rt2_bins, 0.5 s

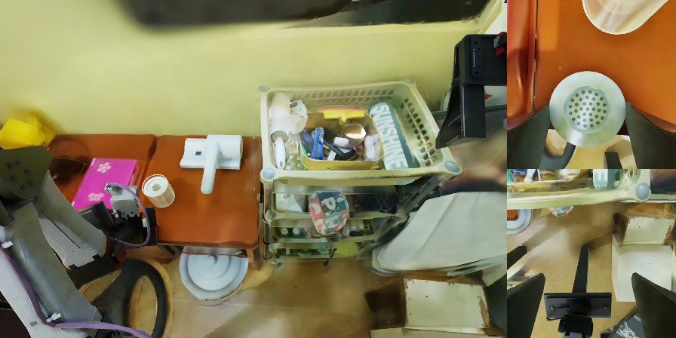R 271 -268 471, 47 -1 -88, -1 -100 0, 87. L 293 336 25, 70 6 -71, 9 -100 1, 73. Camera 53 -13 724, 54 6 -84, 6 -100 -4

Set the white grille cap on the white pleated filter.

0 128 128 128 128 128 128 0 144 123 203 127 132 128 96
